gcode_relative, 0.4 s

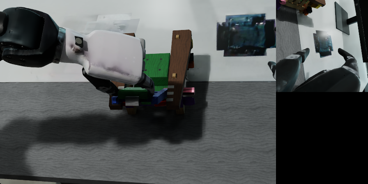R 482 -250 185, 69 47 -55, 68 -14 72, 55, tips 3 79 175, 4 155 186, -7 91 119, -28 92 121, -46 95 119. L 365 -4 201, 7 1 -100, 1 -100 -1, 53, tips 14 94 165, 16 169 170, 22 103 108, 41 105 108, 58 110 105. Camera -27 -184 720, 58 25 -77, 16 -97 -19

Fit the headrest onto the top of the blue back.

T1 G91 G1 X0.0 Y0.0 Z0.0 A0.0 B0.0 C0.0 S59.8
T2 G91 G1 X4.8 Y0.9 Z-5.9 A0.3 B-0.6 C1.0 S4.9
